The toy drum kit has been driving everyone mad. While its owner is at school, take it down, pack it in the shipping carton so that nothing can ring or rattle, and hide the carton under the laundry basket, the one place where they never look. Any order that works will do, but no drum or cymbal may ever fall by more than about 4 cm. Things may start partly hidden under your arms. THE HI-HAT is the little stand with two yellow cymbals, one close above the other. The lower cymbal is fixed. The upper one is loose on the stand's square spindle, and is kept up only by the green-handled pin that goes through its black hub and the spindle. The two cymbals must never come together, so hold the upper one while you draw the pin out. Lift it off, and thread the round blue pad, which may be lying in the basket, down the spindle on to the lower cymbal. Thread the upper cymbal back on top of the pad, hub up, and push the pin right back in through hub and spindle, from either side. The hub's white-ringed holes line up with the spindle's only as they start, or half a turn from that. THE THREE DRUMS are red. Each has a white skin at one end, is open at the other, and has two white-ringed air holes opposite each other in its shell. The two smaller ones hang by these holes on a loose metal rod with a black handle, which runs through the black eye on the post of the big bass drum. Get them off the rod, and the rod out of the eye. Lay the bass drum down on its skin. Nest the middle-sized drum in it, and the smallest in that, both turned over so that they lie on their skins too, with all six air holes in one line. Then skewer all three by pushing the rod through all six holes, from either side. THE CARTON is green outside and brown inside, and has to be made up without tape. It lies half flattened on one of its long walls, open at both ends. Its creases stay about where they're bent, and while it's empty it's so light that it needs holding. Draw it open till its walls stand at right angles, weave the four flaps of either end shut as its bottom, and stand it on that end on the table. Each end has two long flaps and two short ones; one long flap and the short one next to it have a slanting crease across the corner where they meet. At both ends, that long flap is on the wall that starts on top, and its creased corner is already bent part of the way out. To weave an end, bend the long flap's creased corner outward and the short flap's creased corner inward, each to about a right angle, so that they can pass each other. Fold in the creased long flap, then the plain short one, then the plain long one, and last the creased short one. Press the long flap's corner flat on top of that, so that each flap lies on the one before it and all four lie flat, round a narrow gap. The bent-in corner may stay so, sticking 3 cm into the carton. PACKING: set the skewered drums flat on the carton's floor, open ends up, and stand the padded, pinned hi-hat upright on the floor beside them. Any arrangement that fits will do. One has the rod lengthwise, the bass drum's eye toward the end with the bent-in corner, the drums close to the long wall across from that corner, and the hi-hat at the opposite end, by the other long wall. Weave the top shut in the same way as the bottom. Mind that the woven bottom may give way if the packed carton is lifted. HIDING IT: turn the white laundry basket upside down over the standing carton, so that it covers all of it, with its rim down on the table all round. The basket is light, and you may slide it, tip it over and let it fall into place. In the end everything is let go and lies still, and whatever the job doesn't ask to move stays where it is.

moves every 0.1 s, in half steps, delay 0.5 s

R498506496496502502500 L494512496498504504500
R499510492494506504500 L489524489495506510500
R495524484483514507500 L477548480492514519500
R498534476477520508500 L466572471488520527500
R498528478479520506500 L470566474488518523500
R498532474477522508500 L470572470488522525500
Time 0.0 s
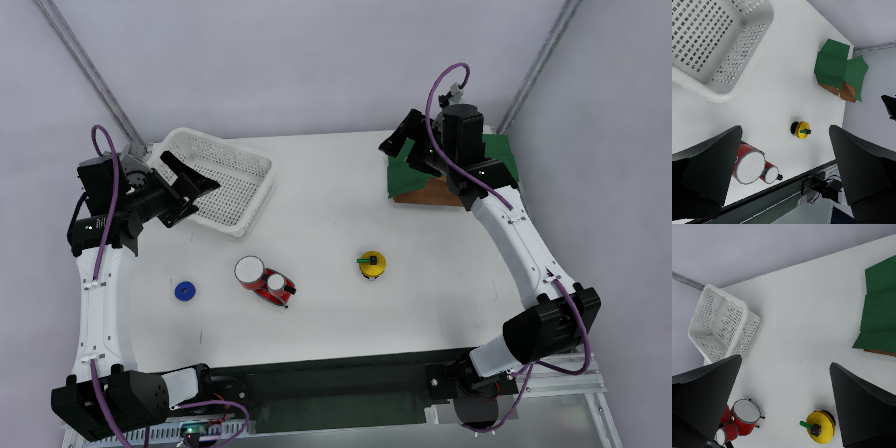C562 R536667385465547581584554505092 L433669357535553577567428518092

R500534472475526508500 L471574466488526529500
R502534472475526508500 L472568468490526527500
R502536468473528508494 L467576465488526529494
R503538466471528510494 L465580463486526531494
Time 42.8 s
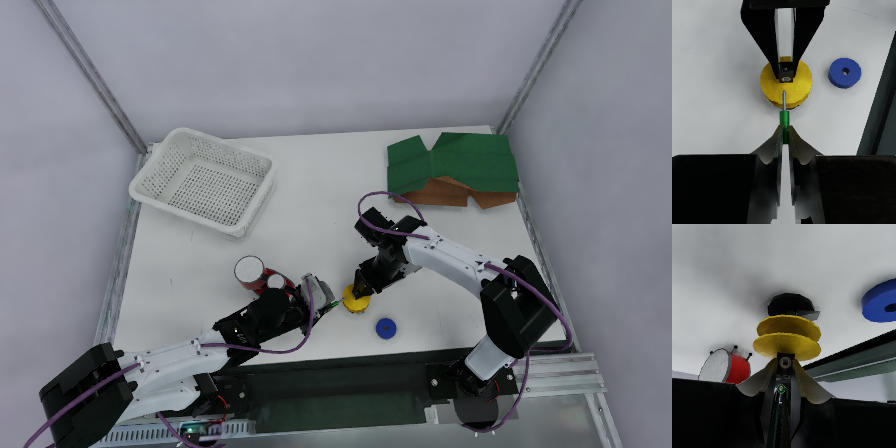C562 R516727321479597489550501413017 L499719312581538545548501412009

R502504498 L479538482493500510492
R504504498 L479538484493500510492
R504504500 L481538485493500510492
R504506498 L481536485493500508492
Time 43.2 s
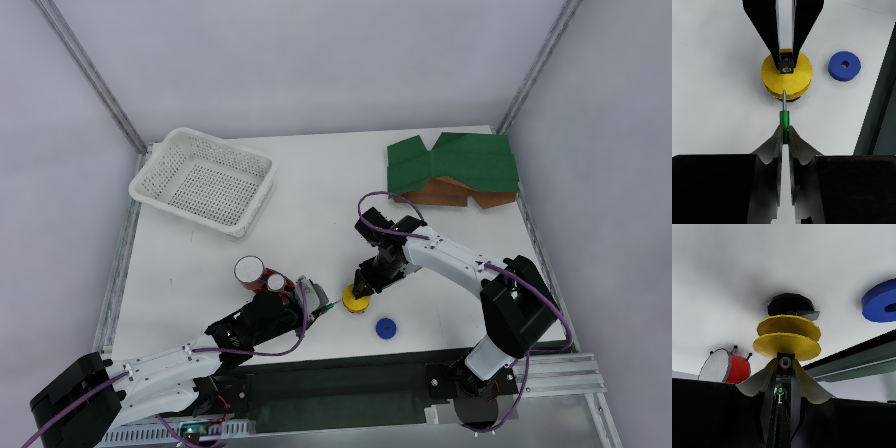C562 R516727321479597489550501413017 L497719311581538545548501412009

R502504498 L481536485493500508492
R502504498 L481536485493500508492
R504504498 L481534485493500508492
R504504500 L483532487493500508492
R504504500 L485528487495500508492
R504504498 L489520491496500504492
R502504498 L489518491
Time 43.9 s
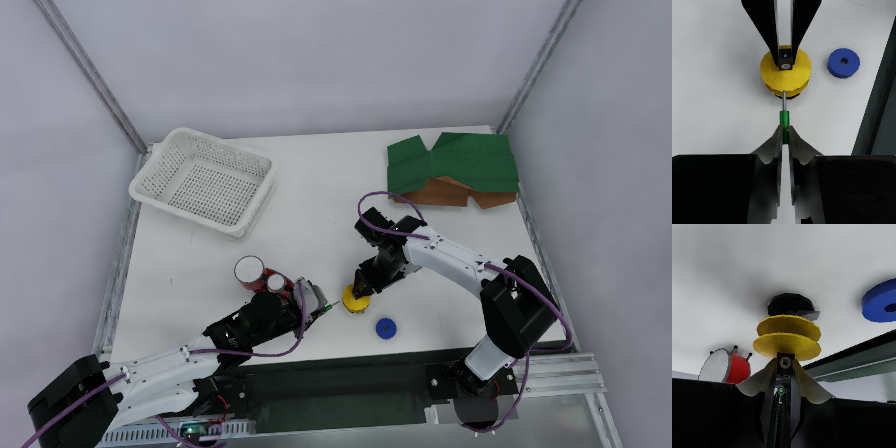C562 R516727321479597489550501413017 L496719310581538544548501412009

R502504498 L489518491
R504504498 L489518491
R504504500 L489518491
R504504498 L489518491
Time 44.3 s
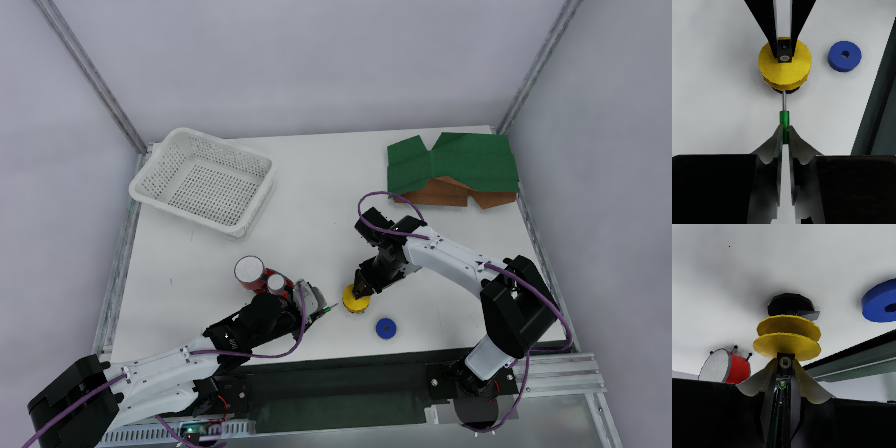C562 R516727321479597489550501413017 L495721310580540544548501412009

R502506498 L489518491
R502504498 L491518489
R504504498 L491516491
R504504500 L494510494
R504504500 L496508496
R504504498 L498506496
R502504498 L498508496
R502504498 L498508496
R502500498 L498508496
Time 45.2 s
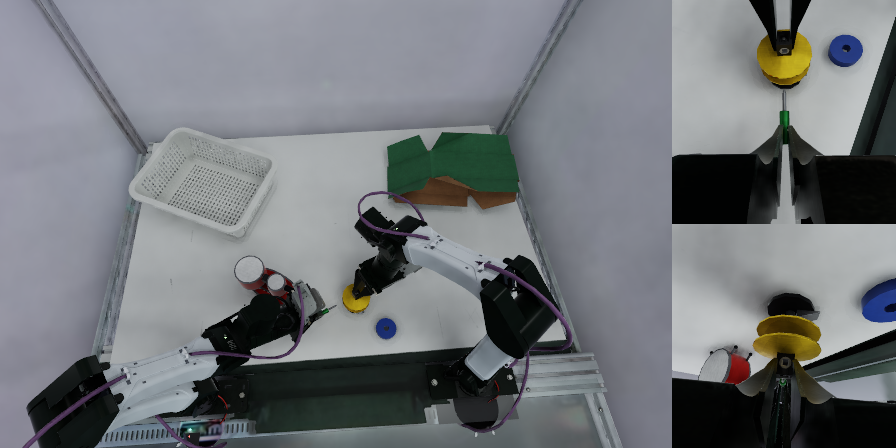C562 R516727321479597489550501413017 L494722309580541544548500412009

R504494498 L498508496
R504482498 L498508496
R504472500 L498506496
R502458500 L498506498
R500448500 L498504498
R510442503500502500490
R517438507500506500490
R545448517500516500490
R568460527498526500490
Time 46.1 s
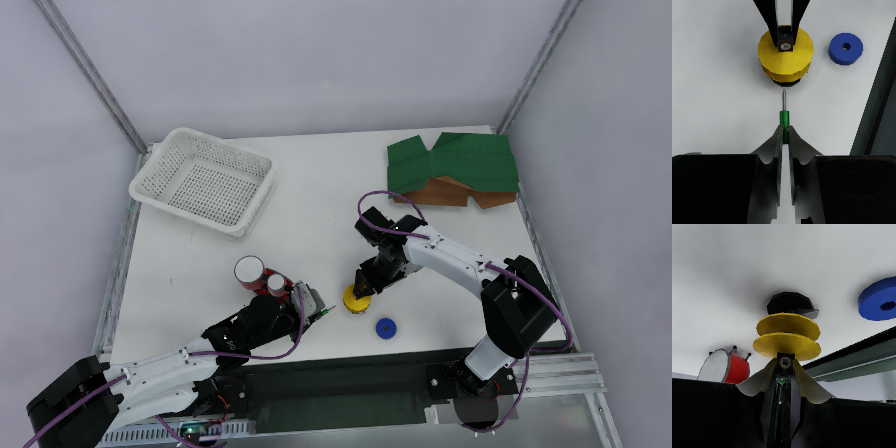C562 R516725321481597488550500413017 L494723309580541543548500412009

R566474523498524500490
R567502521496524500490
R565528515496522498490
R557540510494518498490
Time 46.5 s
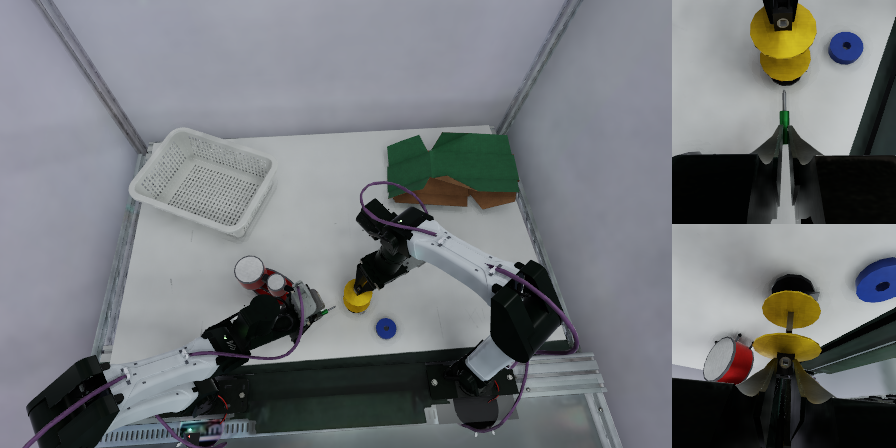C562 R517718322480597490549501413017 L494723309580542543548500412009

R545556511496516500490
R527568516502510502490
R519576515504508504490
R513574517504504504490
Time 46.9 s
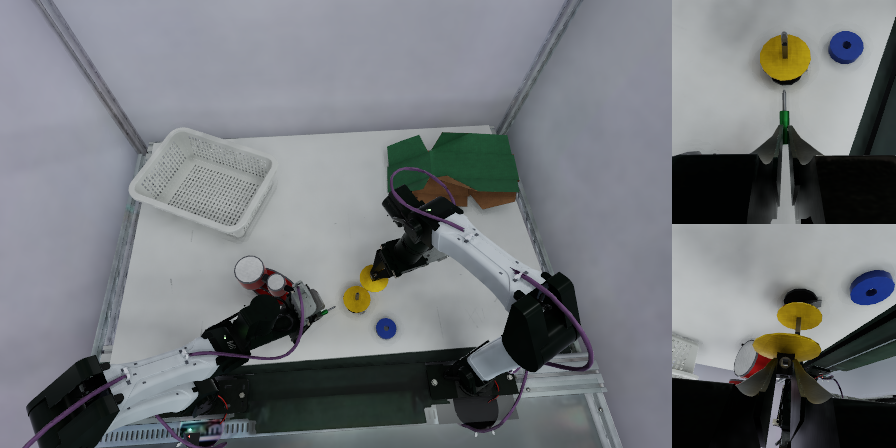C562 R527713327478597494535502406017 L494723309580542543548500412009

R504566520506502504490
R499562518504500504490
R499558512
R499546510
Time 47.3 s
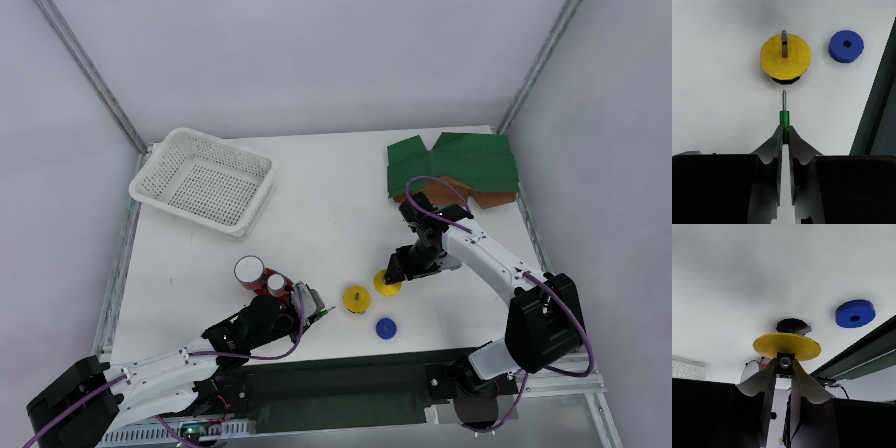C562 R535722327480598492526497404017 L493723309580542543548500412009

R499538508
R500534506
R500536500
R500538498498502502490
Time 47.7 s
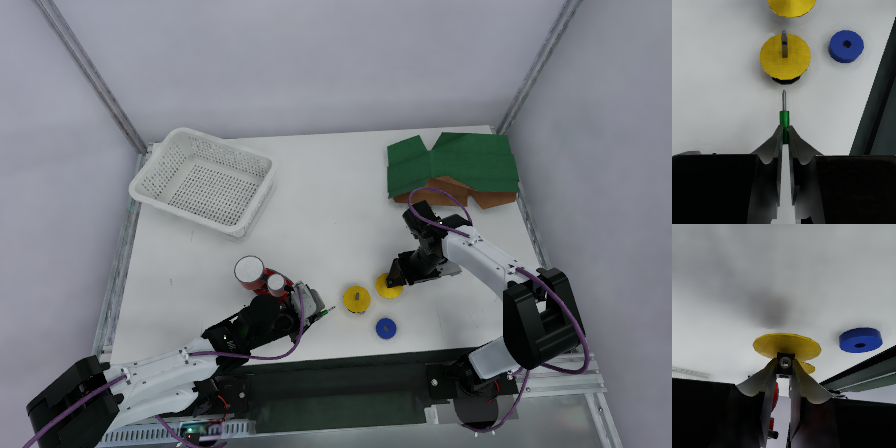C562 R537730328479598494524499403017 L493723309580542543548500412009

R500534498
R500532498
R500532500
R500528498
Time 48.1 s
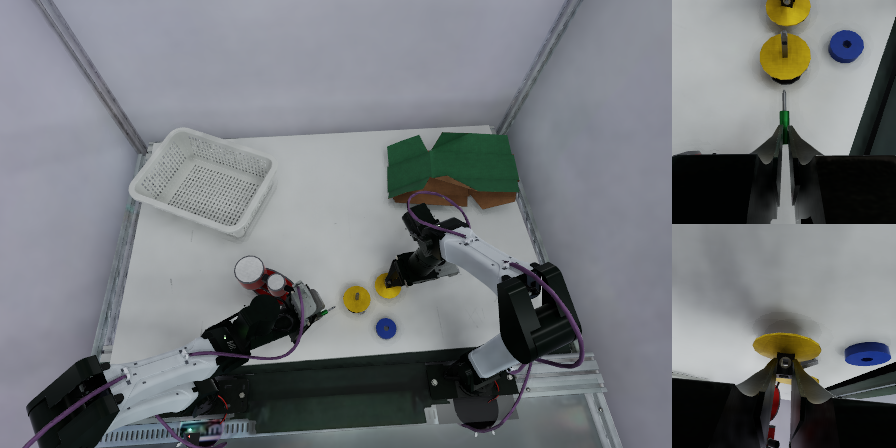C562 R537734330479598496524501403017 L493723309580542543548500412009

R500526498
R500520498
R500518498
R502518496494500500490
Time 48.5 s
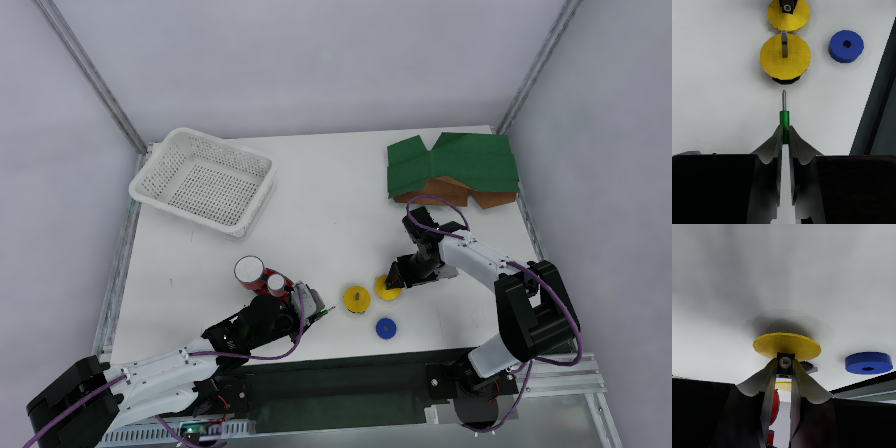C562 R537736330479598496524502403017 L493723309580542543548500412009

R502518494494500500490
R502518494494500500490
R500516496
R502516496
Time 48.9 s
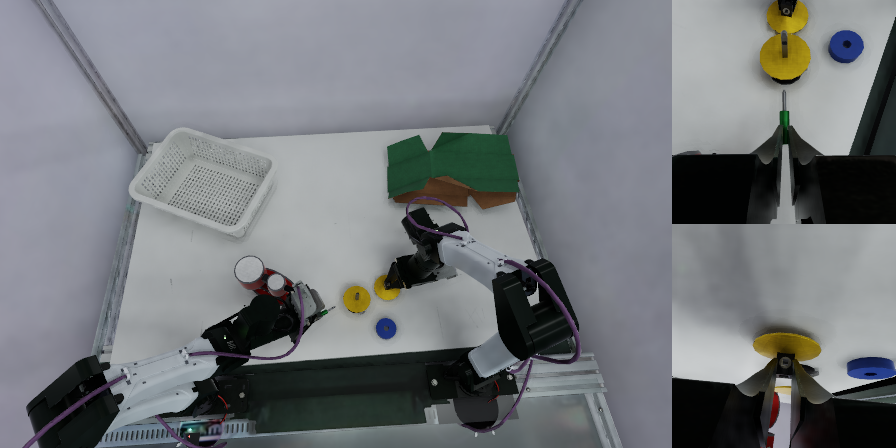C562 R537737330478598497524502403017 L493723309580542543548500412009

R502516496
R502514496
R502514496
R502514496
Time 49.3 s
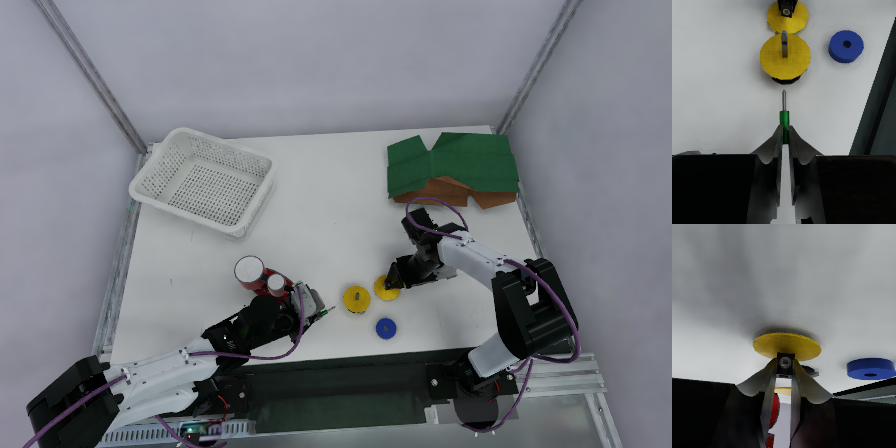C562 R537738330479598496524502403017 L493723309580542543548500412009

R502514496
R502514496
R500514496
R500510498
R498504498
R498504498
R500504498
R500504498
R498504498
R498504498
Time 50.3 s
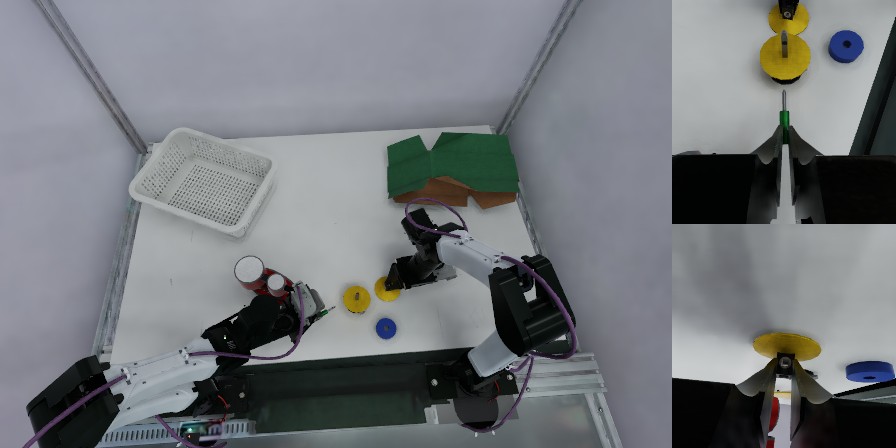C562 R537739330479598495524500403017 L493723309580542543548500412009

R500504498
R500504498
R498504498500500502514
R500504498500500502510
R500504498500500502509
R500504496
R500504496
R500504494
R500504494498500500510
R500504494498500500510
R500504494498500500507
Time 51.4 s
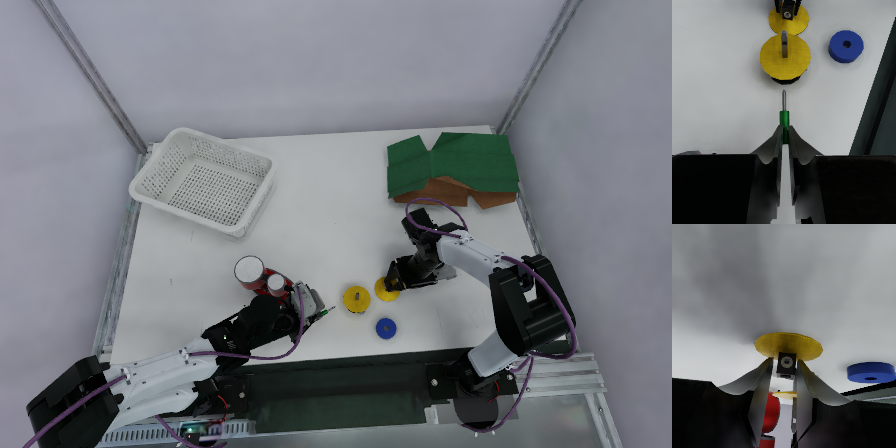C562 R537739330479598495524500403027 L493723309580542543548500412009

R500504494
R500504494
R500504496
R500502496
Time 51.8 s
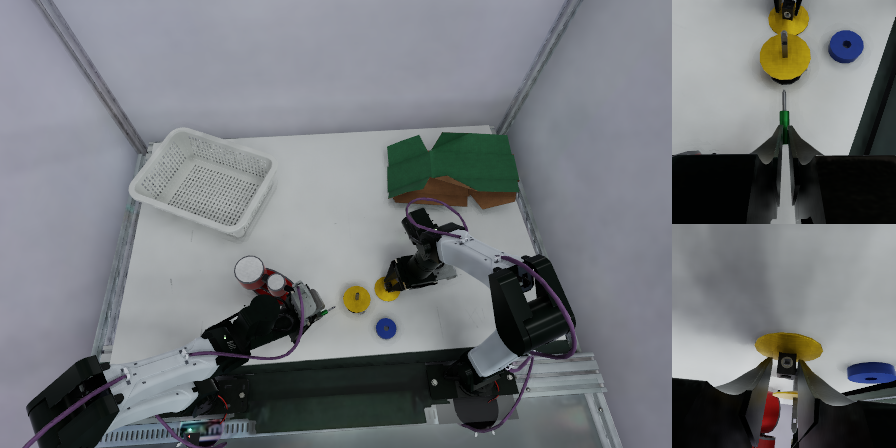C562 R537739330479598495524500403032 L493723309580542543548500412009

R498498498
R498480496
R497462492500498498500
R494436475501492490507
R489412463505486484507
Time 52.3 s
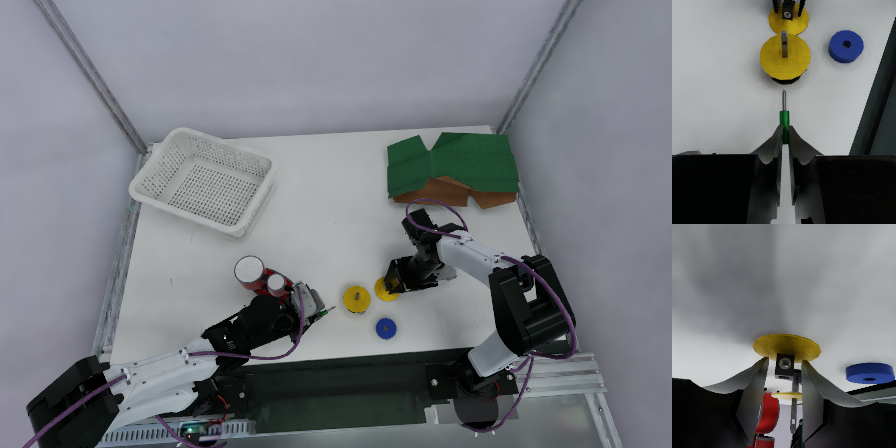C562 R537739330479598495524500403036 L493723309580542543548500412009

R482408446510480477518
R485422429510478471513
R501452438504486472509
R511476441506488468513
R514490449510488469513
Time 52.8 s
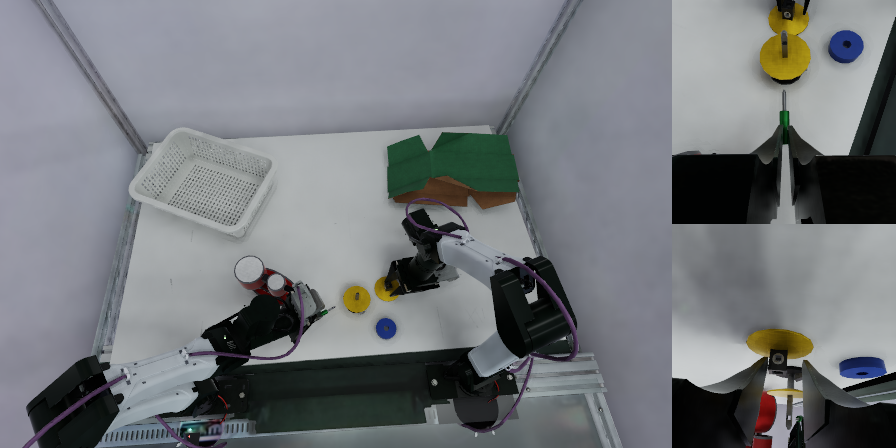C562 R537737327481598493526498403040 L493723309580542543548500412009

R511490461514490471509
R511498463516490475505
R520508471514494477500
R522514474514494479500
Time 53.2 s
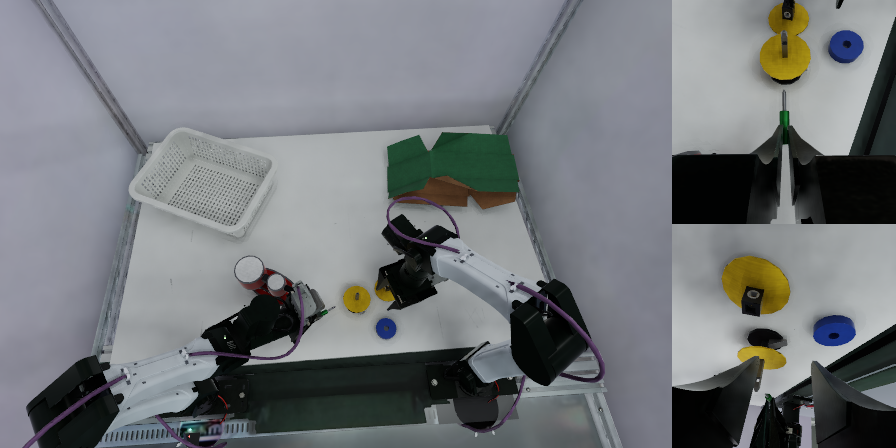C562 R533727317491599495540499408057 L493723309580542543548500412009

R520512477513494483500
R515506485513496487500
R512500495513500491500
R510500497513500491500
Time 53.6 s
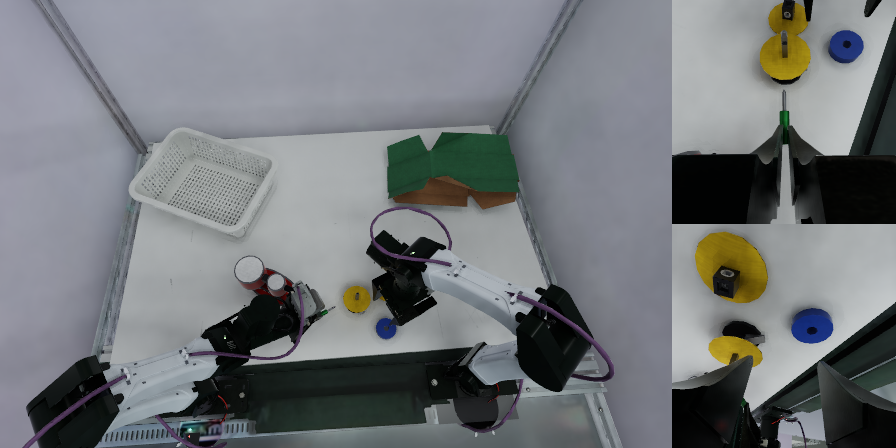C562 R532727310502600499548498412070 L493723309580542543548500412009

R510502495513500491500
R509504493513498491500
R509502493511498493500
R506498500510500495500
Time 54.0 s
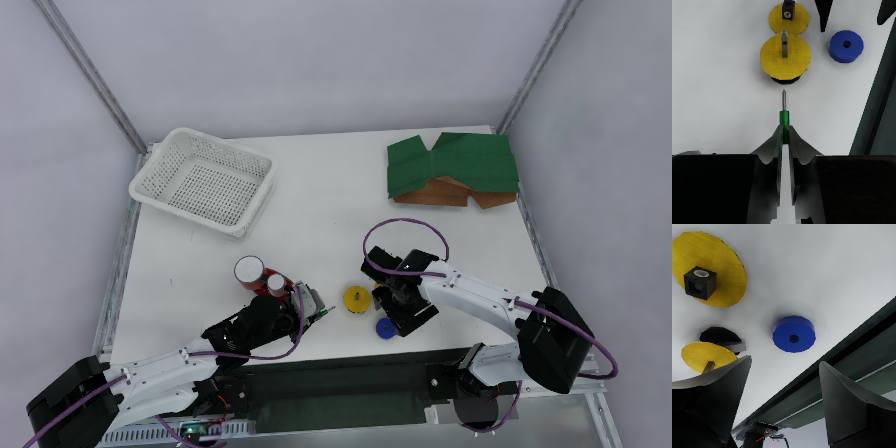C562 R534730306510600502552497415072 L493723309580542543548500412009

R506496504510502497500
R503494508510502499500
R504494506508502499500
R504494506508502499500
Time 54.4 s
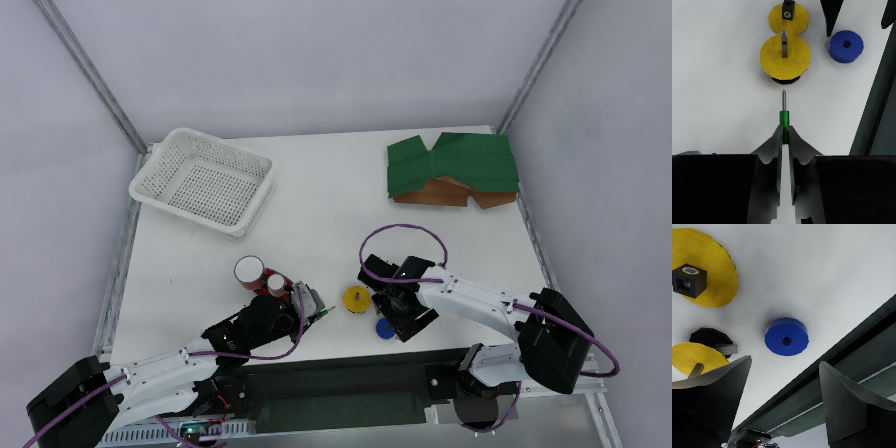C562 R535731304513599504555496416072 L493723309580542543548500412009

R504494506508502499500
R504494506508502499500
R504494506508502499500
R504492506508502499500
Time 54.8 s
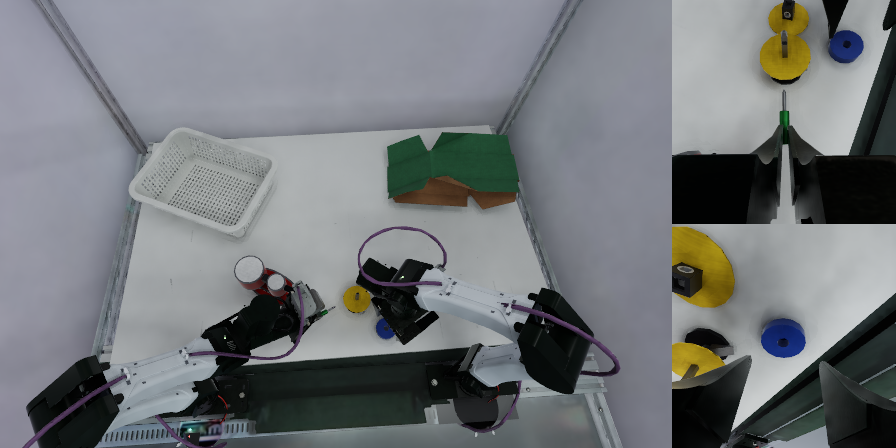C562 R535732303515599506555497417072 L493723309580542543548500412009

R504492506508502499500
R504494504506502498500
R504494504
R504496504
R504496502
R504496502
R504496502
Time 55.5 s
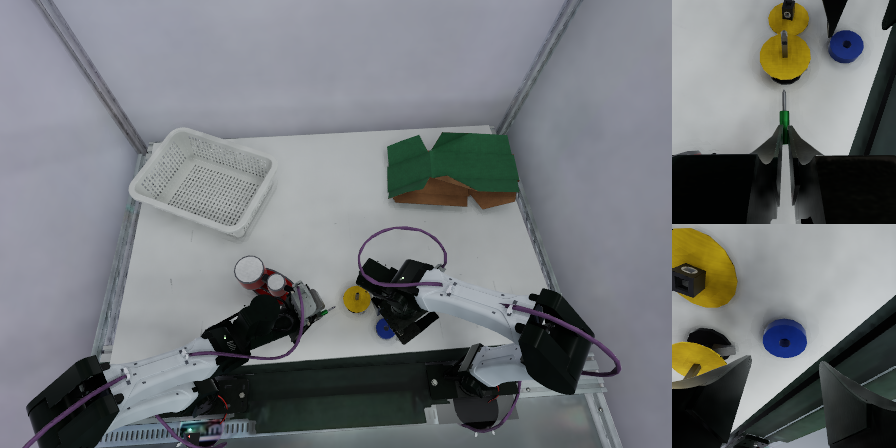C562 R535732304515599507555498416072 L493723309580542543548500412009

R504496502
R504496502
R504496502
R504496502
R504498500
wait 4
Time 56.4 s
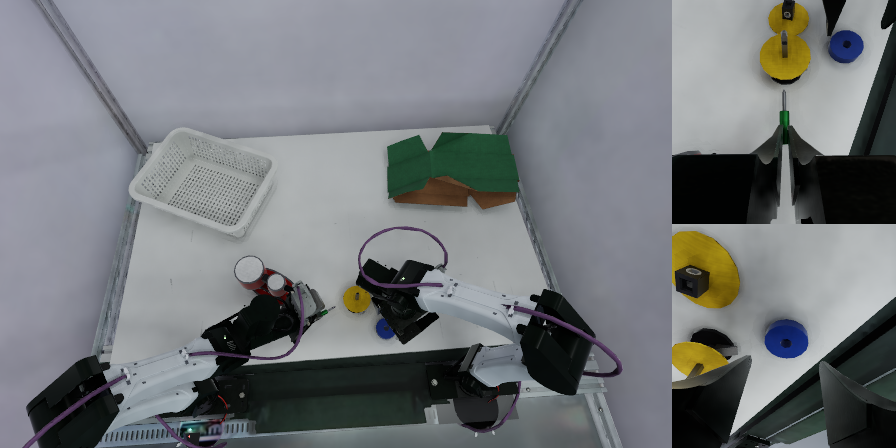C562 R535731304515599509554499416072 L493723309580542543548500412009

R502500498502496498500
R502502500502492494500
R500504500507482490500
R500506502509474487500
R500512504513468483500
R500516506514464479500
R497524508513466481500
R497528512511472485500
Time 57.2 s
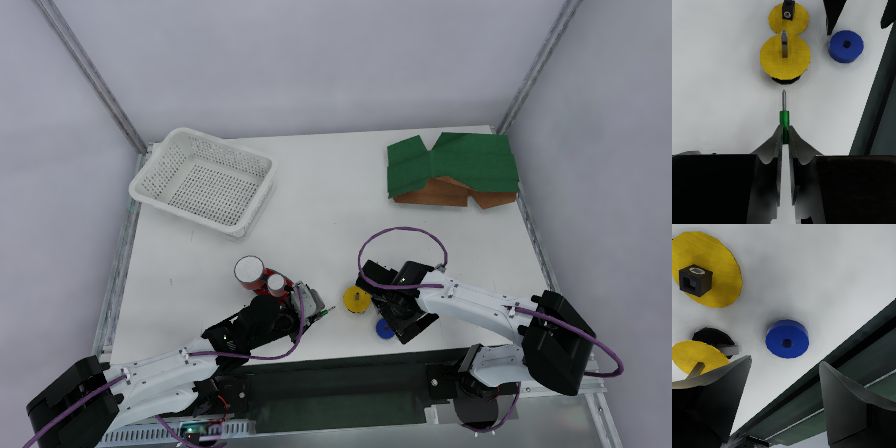C562 R535731304515598510555500417072 L493723309580542543548500412009

R497524512509480491500
R497524512507486492500
R497524508504490494500
R495526508502492496500
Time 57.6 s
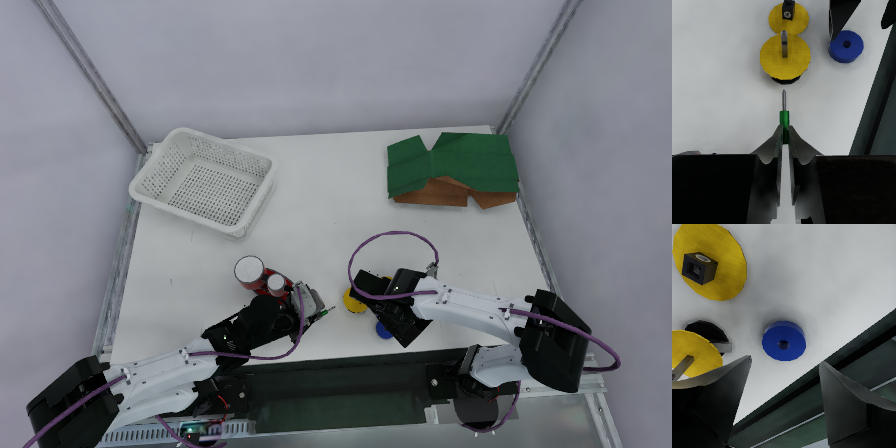C562 R535732303520596518566500425072 L493723309580542543548500412009

R498526506500494496500
R496524506500494498500
R496522506
R498518506
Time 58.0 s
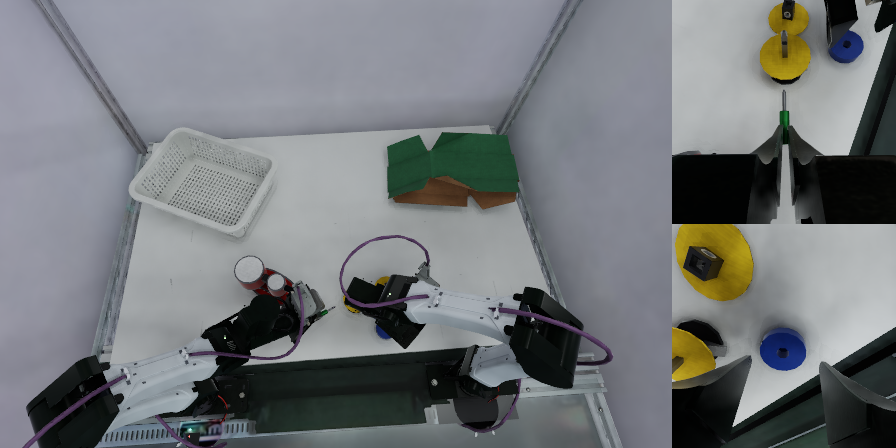C562 R535735304523594524572500430072 L493723309580542543548500412009

R498514506
R498512506
R500510504
R500510504
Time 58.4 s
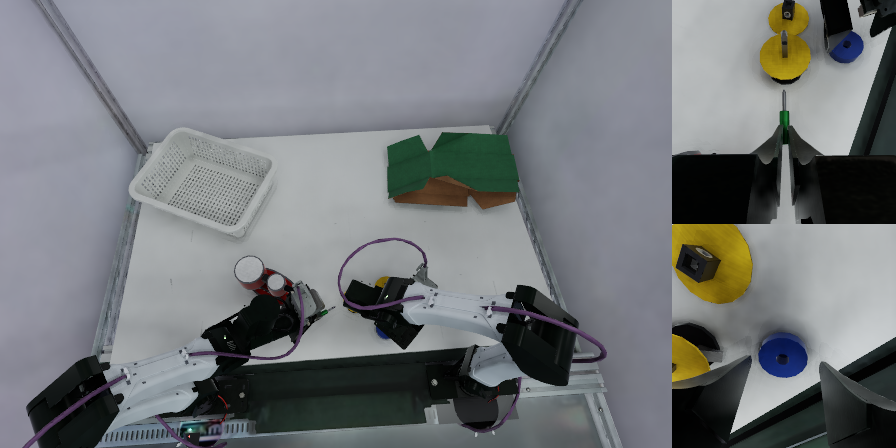C562 R535737304523594524572500431072 L493723309580542543548500412009

R502510504
R502510504
R502510504
R502510504
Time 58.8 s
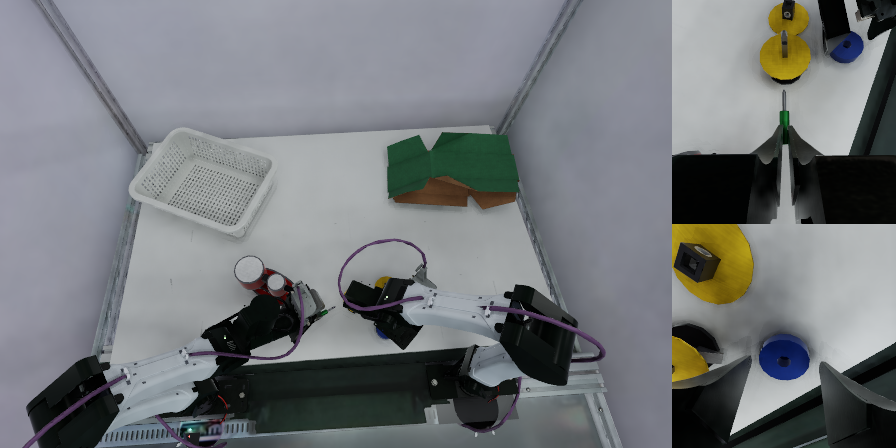C562 R534738304523594525573501431072 L493723309580542543548500412009

R502508504
R500508502
R500504502
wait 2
R500502502500498498460
R500502502500498498460
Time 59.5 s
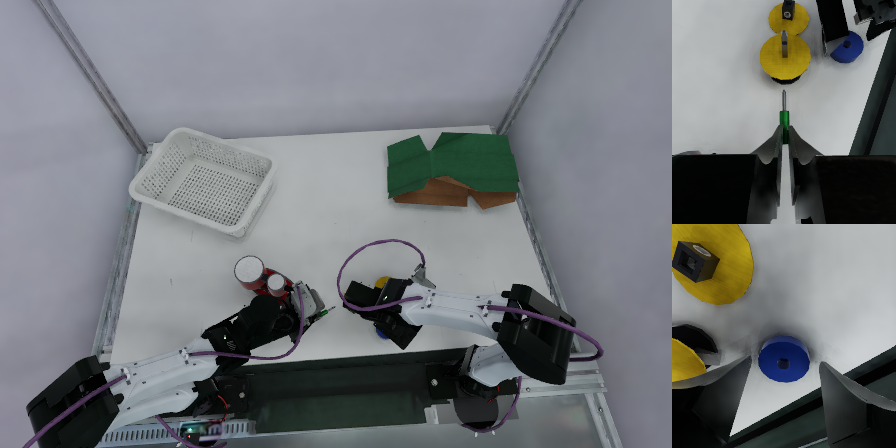C562 R534739305523594525574500432072 L493723309580542543548500412009

R500502502500500500460
R500500502500500500460
R500502502500500500460
R498502500500500500460
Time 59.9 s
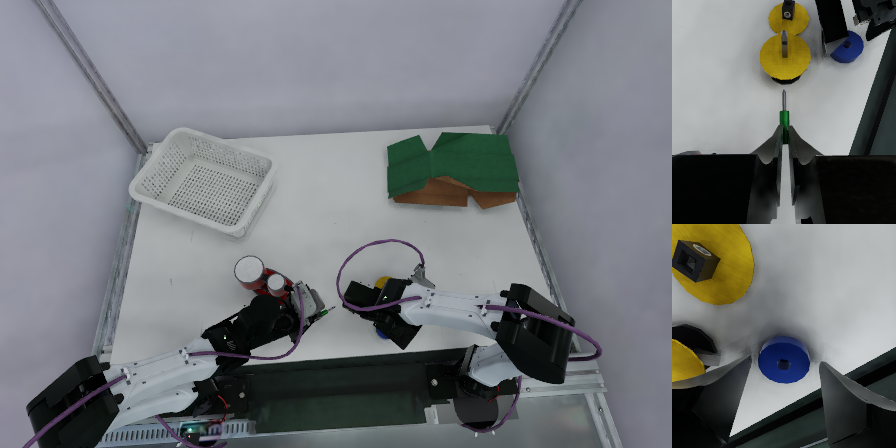C562 R534739305523594525574500433066 L493723309580542543548500412009

hold
hold
hold
hold
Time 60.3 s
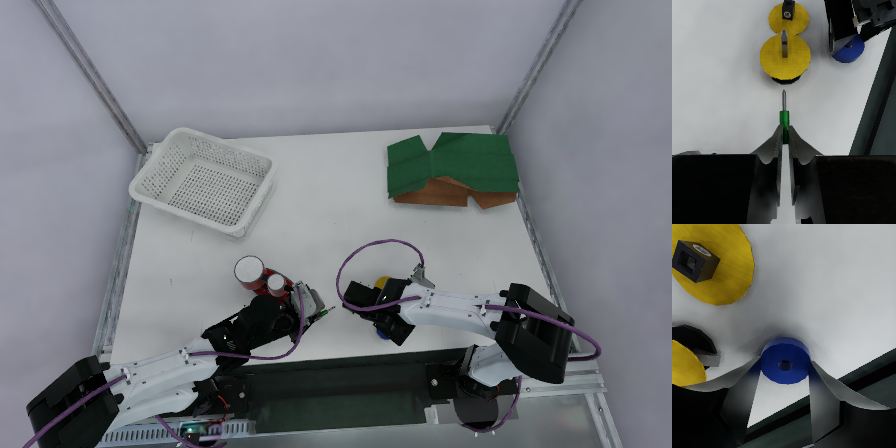C562 R534739305523594525574499433050 L493723309580542543548500412009

R500484502
R498466502
R496426504
R491386507
R485356515
R489346515
R486378525
R481414535497498492490
R490456529495500490490
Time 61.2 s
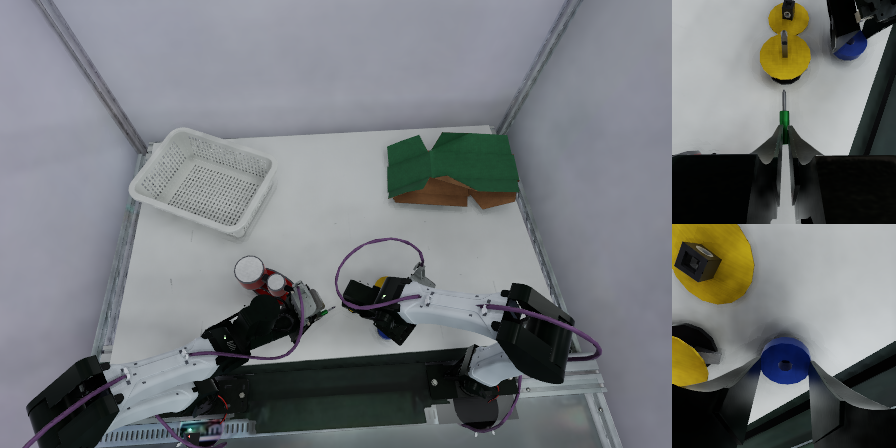C562 R534736305524594524574498433050 L493723309580542543548500412009

R486486529495498490490
R482496529496498494490
R471494536
R469494536
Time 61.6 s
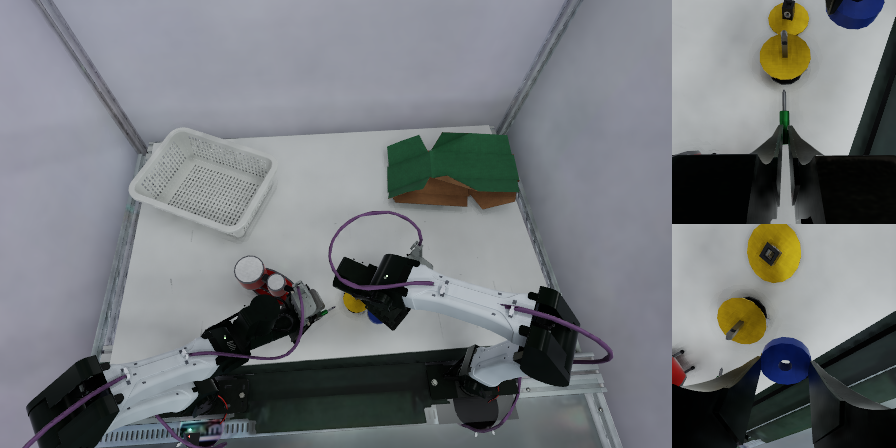C562 R527716310519594527574505433050 L493723309580542543548500412009

R471492532
R478488524
R478486524504500506490
R480486523504500506490
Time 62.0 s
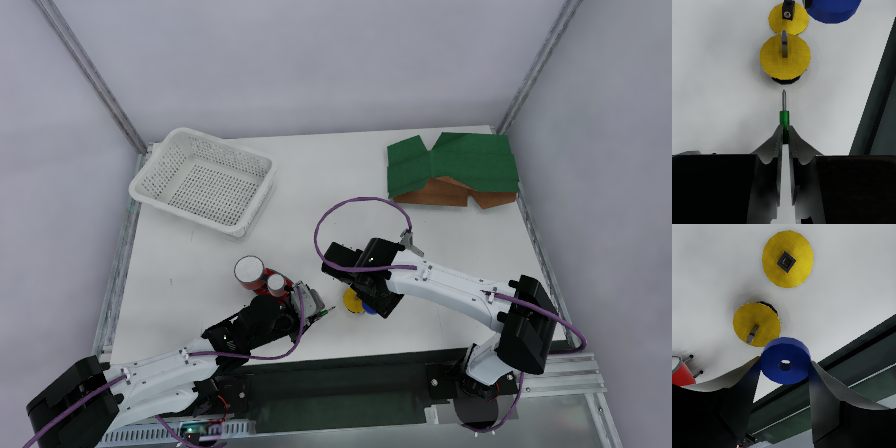C562 R524715314524594525574499433050 L493723309580542543548500412009

R478486524504500506490
R476488524504500504490
R476490524504500504490
R478488522504500504490
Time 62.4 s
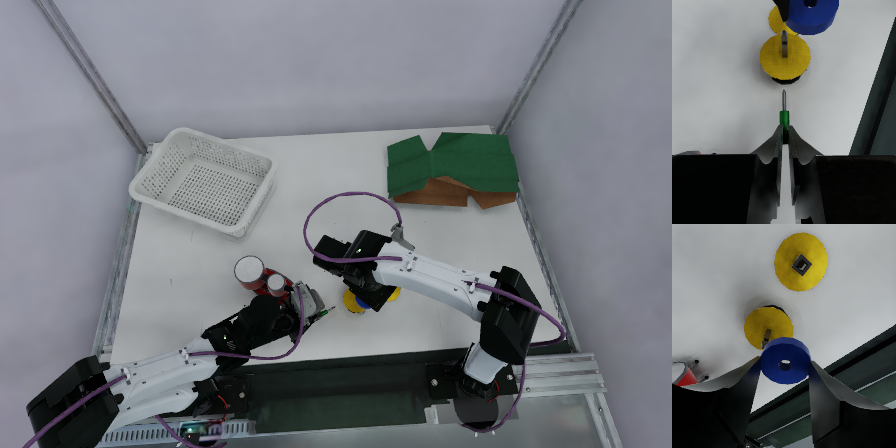C562 R521716318525594524574497433050 L493723309580542543548500412009

R485486519504500506490
R489484517504500506490
R491482513504500506490
R491482511504500506490
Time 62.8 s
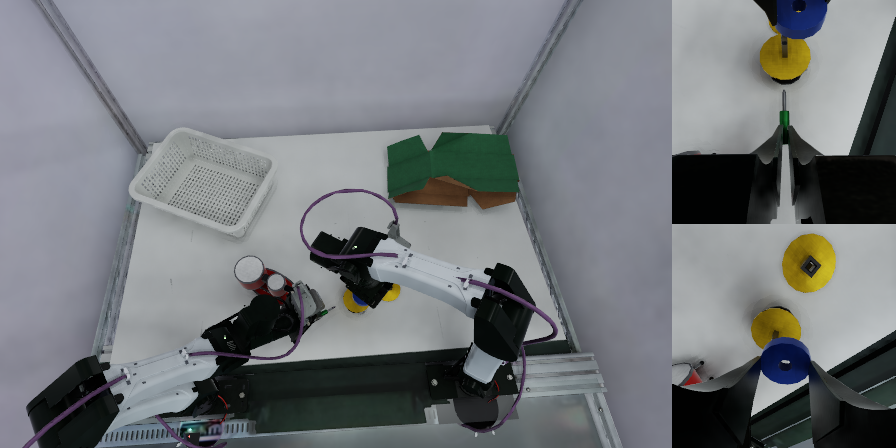C562 R519717320525594524574497433050 L493723309580542543548500412009

R491482511504500506490
R491482511504500506490
R491482511504500506490
R491482511504500506490
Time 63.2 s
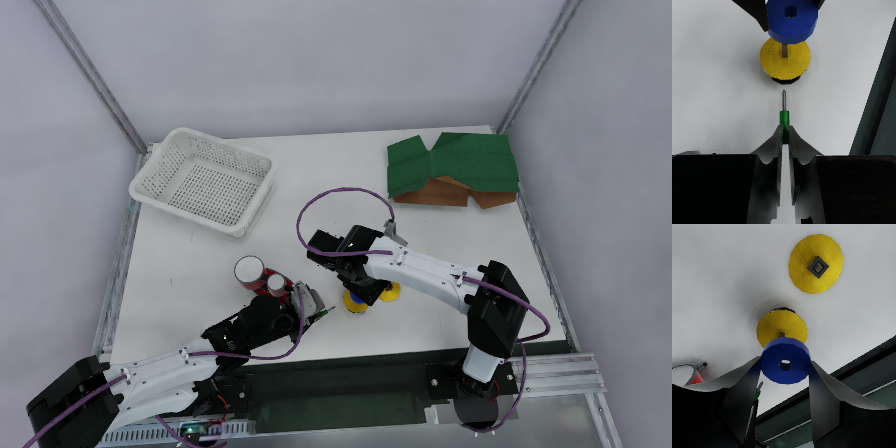C562 R518718321525594524574497433050 L493723309580542543548500412009

R491482511504500506490
R491484509504500504490
R494488506
R498492502
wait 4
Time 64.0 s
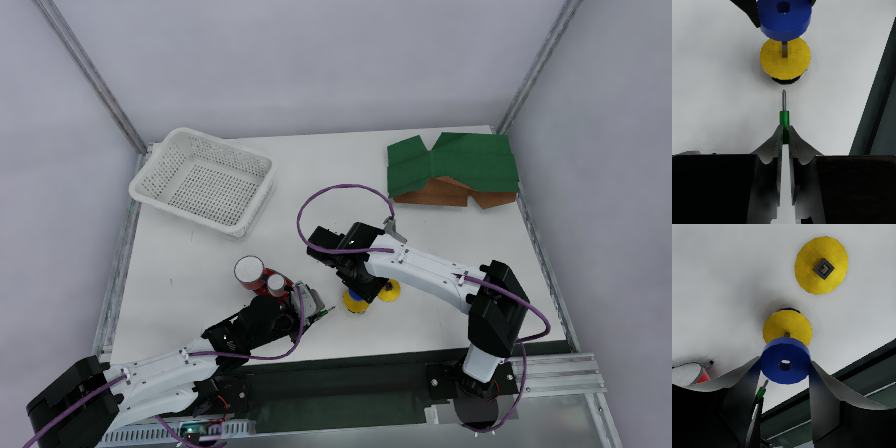C562 R517716322524594525575499433050 L493723309580542543548500412009

hold
hold
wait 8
R500502498
R498506498
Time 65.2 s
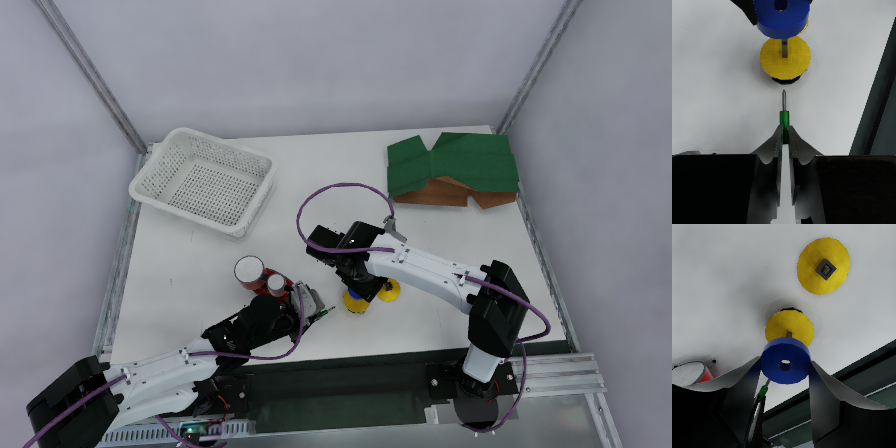C562 R516716322523594525575499433050 L493723309580542543548500412009

R500508498500500502490
R500512498
R500512498
R500512496
R500512496
R502512496
R502512496
R502512496
R502512496
R502512496
R502510496
R500504498
hold
R498496500
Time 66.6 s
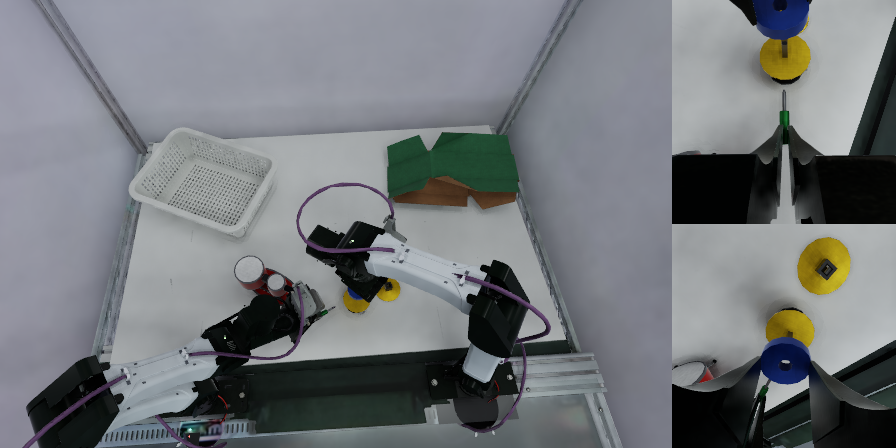C562 R516716323523594525575499433050 L493723309580542543548500412009

R498496498
R498496498
hold
hold
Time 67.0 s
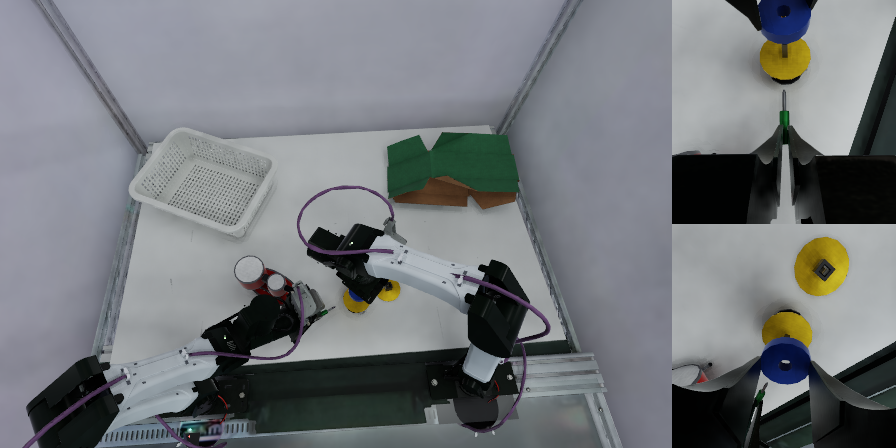C562 R517718322524594525575499433050 L493723309580542543548500412009

hold
hold
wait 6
R498504498
R498506498
